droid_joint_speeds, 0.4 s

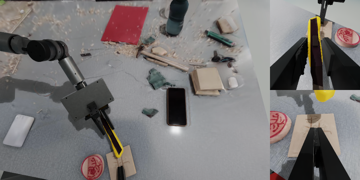R joints 114 -76 -60 -89 67 84 -70, 395 -271 36, 29 71 -64, 93 -38 0, 0. L joints 2 97 -46 -31 -93 55 66, 448 -128 83, -14 -80 -59, -99 17 1, 24. Camera 517 -254 561, 19 33 -92, 77 -63 -7

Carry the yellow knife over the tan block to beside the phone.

[0.00, 0.00, 0.00, 0.00, 0.00, 0.00, 0.00, 1.00, 0.19, -0.02, 0.18, -0.29, 0.56, -0.63, -0.93, 1.00]
